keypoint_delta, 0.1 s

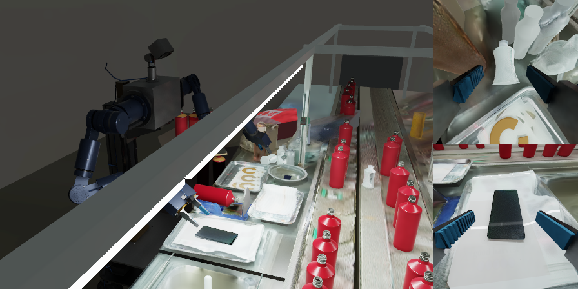R -62 807 1343, 76 56 -33, -41 2 -91, 89. L 280 784 2051, 48 79 37, 61 0 -79, 63. Camera 881, 0 34 94, 100 0 0

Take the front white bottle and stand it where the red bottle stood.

R500500500498500496502500504 L501504499503500498495501504
